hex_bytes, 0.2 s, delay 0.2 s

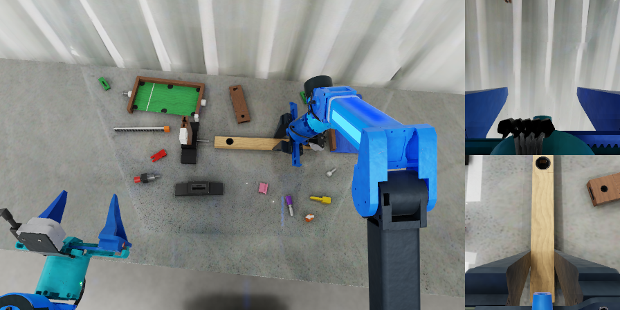R 116 732 336, -49 87 2, 4 0 100, 28. L -234 474 117, 8 9 99, -100 5 8, 84. Camera 750, 0 92 38, 100 0 0

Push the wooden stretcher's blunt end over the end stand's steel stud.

817807809800800800CD4800800800800800800000
